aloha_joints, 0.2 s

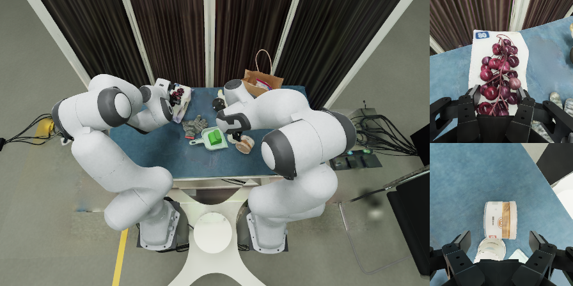R joints 0 -2 20 -147 -12 133 105, 383 -139 139, -12 -23 -97, -87 49 -1, 80. L joints -133 -24 132 -143 -15 194 -4, 586 235 126, 55 -18 -82, -31 -95 0, 49. Camera -196 -7 1159, 46 1 -89, 3 -100 1
[-2.327, -0.427, 2.305, -2.504, -0.267, 3.379, -0.073, 0.58, 0.006, -0.042, 0.350, -2.563, -0.214, 2.318, 1.824, 0.94]

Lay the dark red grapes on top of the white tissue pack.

[-2.360, -0.434, 2.335, -2.488, -0.273, 3.375, -0.067, 0.19, 0.006, -0.042, 0.351, -2.563, -0.211, 2.314, 1.823, 0.94]
